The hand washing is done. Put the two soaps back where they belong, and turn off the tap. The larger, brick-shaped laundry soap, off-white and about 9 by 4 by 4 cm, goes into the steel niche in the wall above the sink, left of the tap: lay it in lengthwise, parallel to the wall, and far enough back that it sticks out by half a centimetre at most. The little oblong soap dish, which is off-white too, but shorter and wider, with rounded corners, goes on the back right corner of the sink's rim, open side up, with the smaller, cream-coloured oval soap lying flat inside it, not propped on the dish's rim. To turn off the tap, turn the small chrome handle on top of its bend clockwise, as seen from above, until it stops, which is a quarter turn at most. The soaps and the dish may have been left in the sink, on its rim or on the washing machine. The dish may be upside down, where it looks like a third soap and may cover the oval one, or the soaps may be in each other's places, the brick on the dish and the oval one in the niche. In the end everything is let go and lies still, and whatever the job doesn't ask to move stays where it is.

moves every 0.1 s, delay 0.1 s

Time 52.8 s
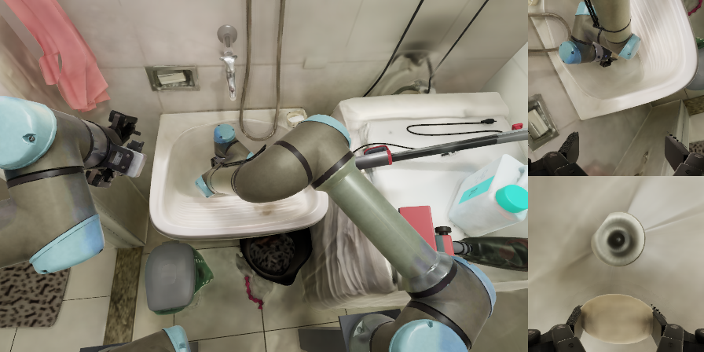C561 R468767391494600495574501433067 L429631334495587550465545418087

R535437485508479495490
R536437486509479495490
R538438492509478496490
R540439498508478496490
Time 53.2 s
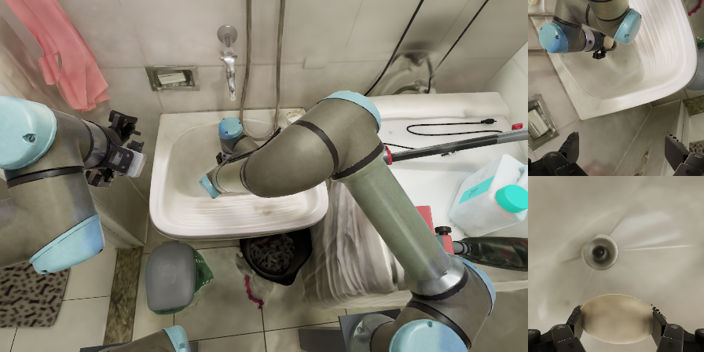C561 R481745386500600504590502455067 L429631334495587550465545418087

R544443508508478496490
R547445514507479496490
R549450523507479497490
R549453528507480498490
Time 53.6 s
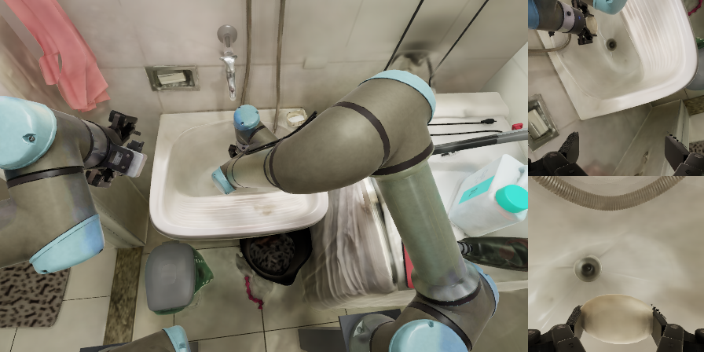C561 R498725390502599514598500481067 L429631334495587550465545418087

R550456532507481498490
R550457533506481498490
R550457533506481498490
R551458533506481498490
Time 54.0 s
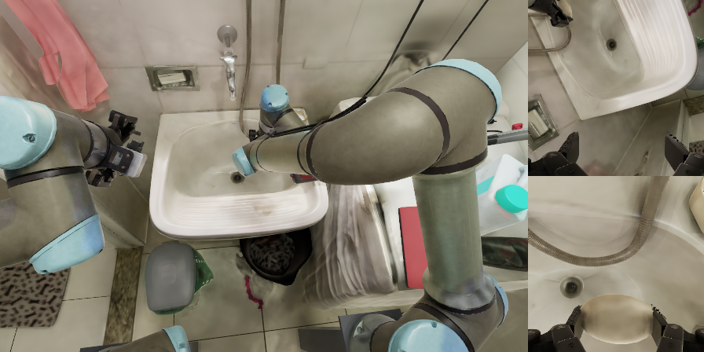C561 R516709402500598522600499506067 L429631334495587550465545418087

R550457533506481498490
R550458534506481497490
R542462530506484498490
R536468525505486498490
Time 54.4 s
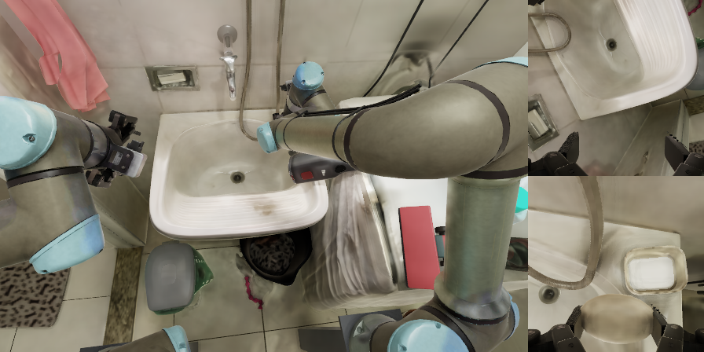C561 R534694414497596529596494528067 L429631334495587550465545418087

R519482514503492500490
R508492507501496500490
hold
hold
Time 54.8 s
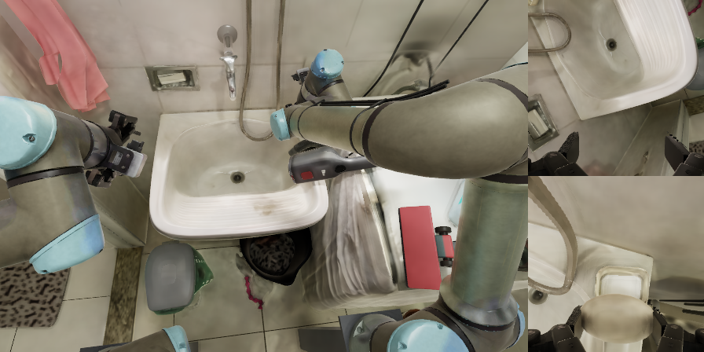C561 R538689417495595531594493535067 L429631334495587550465545418087

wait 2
R499505512
R498510523499500501490
R498515529499500502490
R499516525498499502490
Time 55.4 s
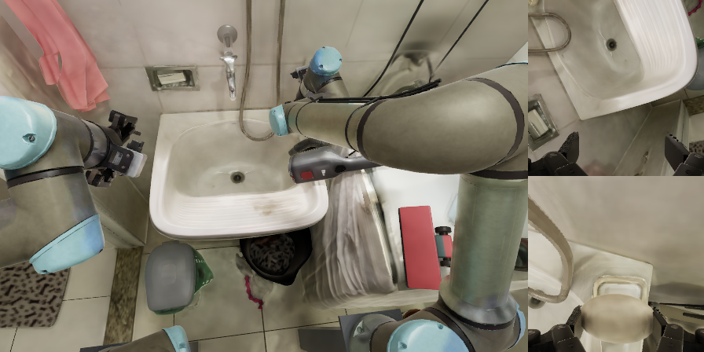C561 R538692424494595531594495535067 L429631334495587550465545418087

R500519514
R501520506
R502517499
R502512499
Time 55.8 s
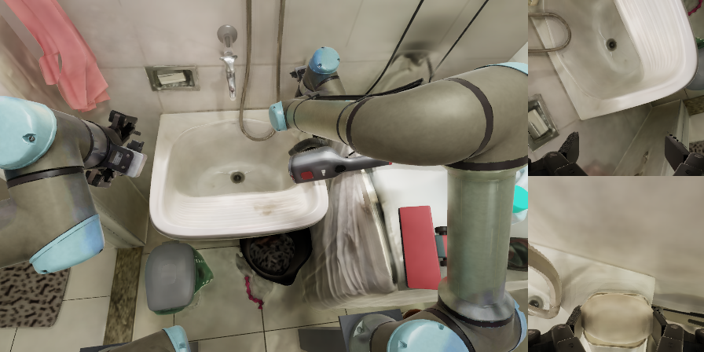C561 R538698428493595530593496536067 L429631334495587550465545418087

R501506499
R500504499
R500502499
R500502499
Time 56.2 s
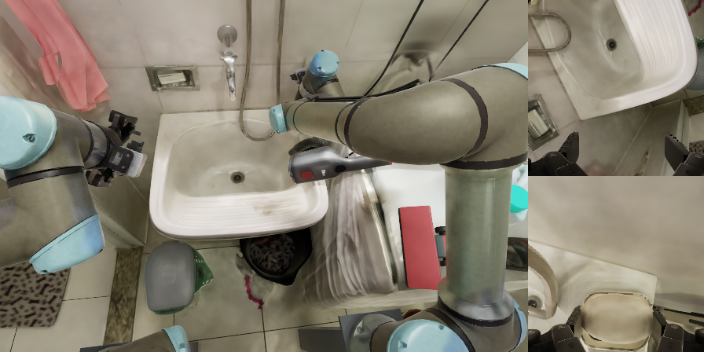C561 R538699428493595530593496536067 L429631334495587550465545418087

R500502499
hold
hold
hold
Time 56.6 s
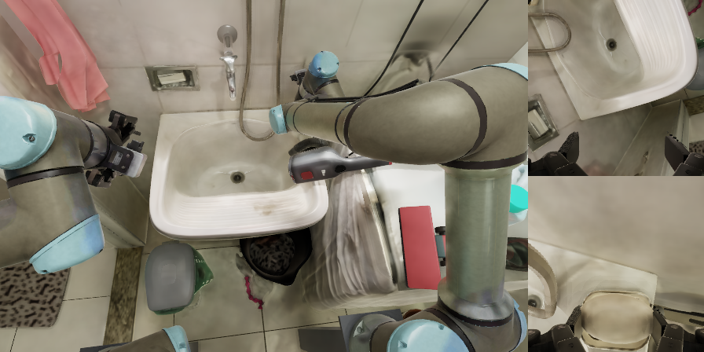C561 R538699427493595530593496536067 L429631334495587550465545418087

hold
R500500500500500500514
R500500500500500500512
R500500500500500500512
R500499500500500500509
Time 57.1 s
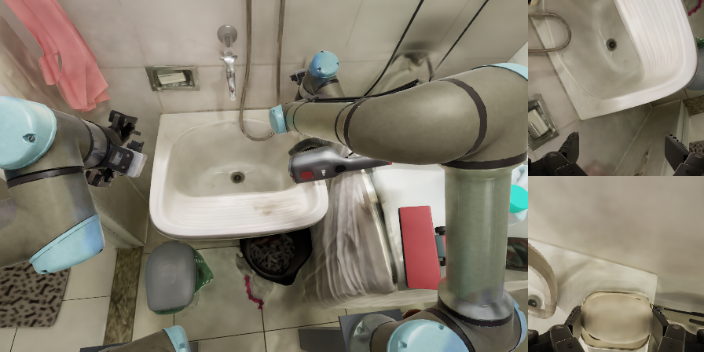C561 R538699427493595530593496536080 L429631334495587550465545418087

R500488498
R500477497
R500468490504500501500
R499469485508500501500
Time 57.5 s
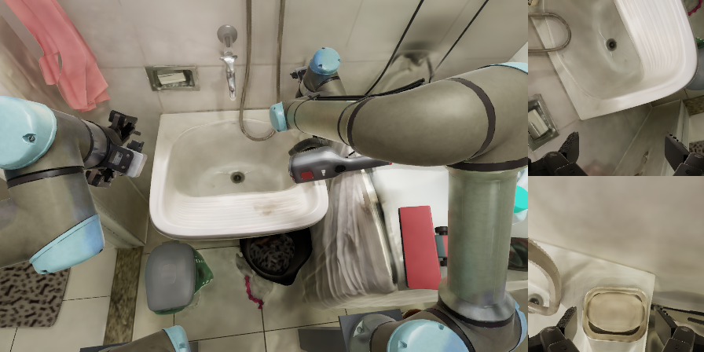C561 R538694426493595530593496536079 L429631334495587550465545418087

R498473470518500502500
R497477461525500503500
R498480451530500503500
R498480451530500503500
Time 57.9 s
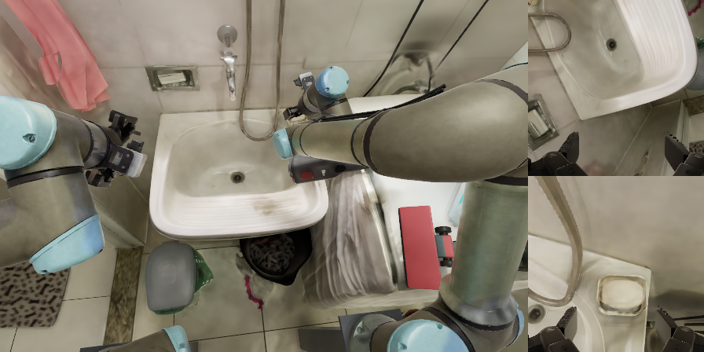C561 R537686413490583554594489534079 L429631334495587550465545418087

R498483457526500503500
R498486464522500503500
R499492482512501502500
R499497492505501500500
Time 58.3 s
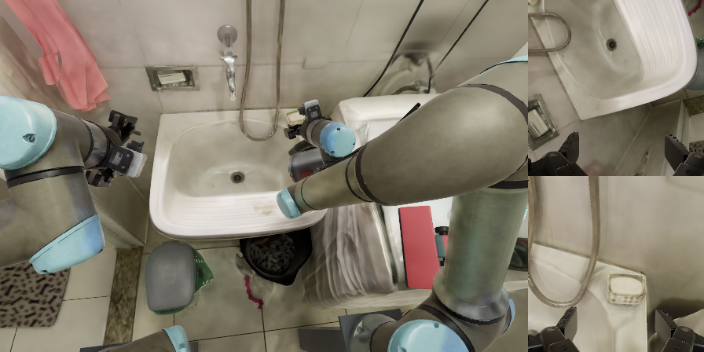C561 R537681399487564576594483530079 L429631334495587550465545418087

hold
hold
hold
hold
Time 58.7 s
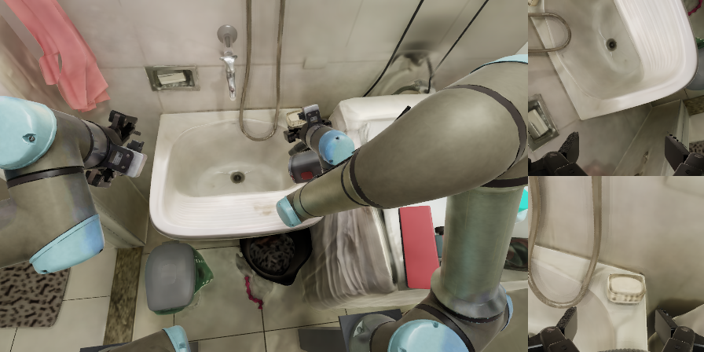C561 R537681400488564576594483529079 L429631334495587550465545418087

hold
hold
hold
hold
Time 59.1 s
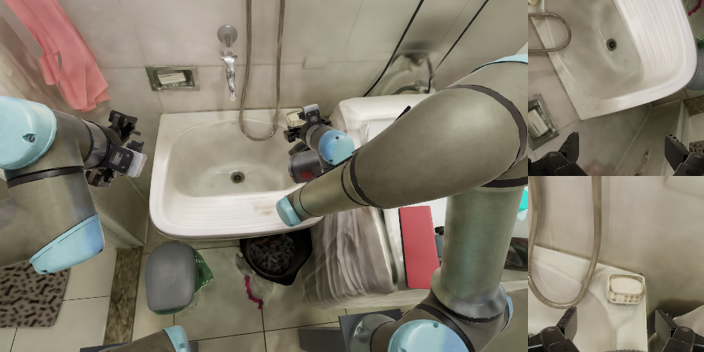C561 R537681400488564576594483529079 L429631334495587550465545418087

hold
hold
hold
hold
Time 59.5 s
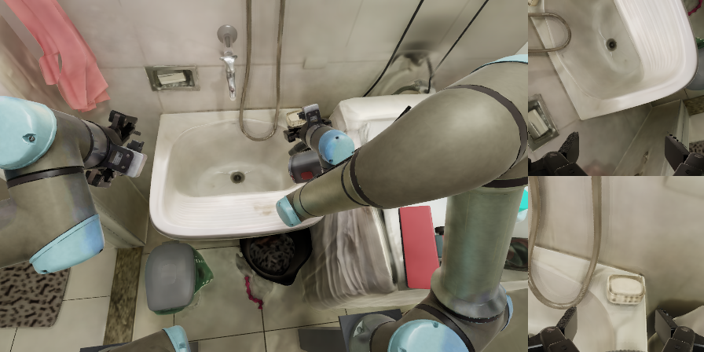C561 R537680400488564576594483529079 L429631334495587550465545418087

hold
hold
hold
hold
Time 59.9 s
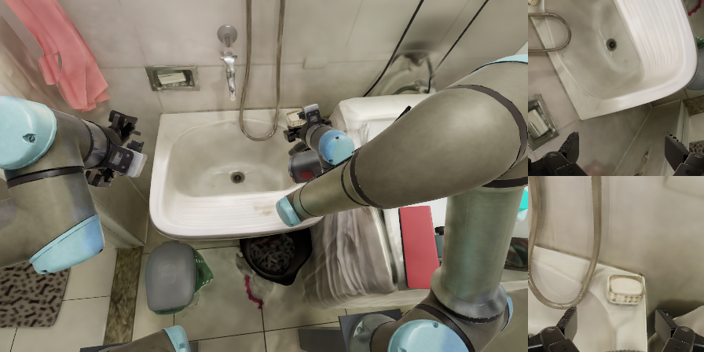C561 R537680400488564576594483529079 L429631334495587550465545418087

done
